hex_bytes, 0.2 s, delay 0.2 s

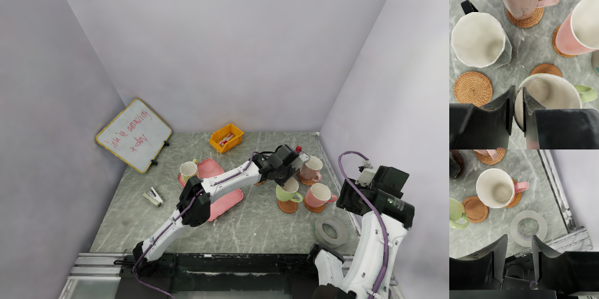R 418 612 280, 25 79 56, 91 0 -41, 38. L 250 679 428, 62 69 37, 51 1 -86, 11. Camera 816, -1 75 66, 100 1 0

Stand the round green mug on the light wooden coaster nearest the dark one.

80080080080080080093E7A18158788257FF7EBFFF
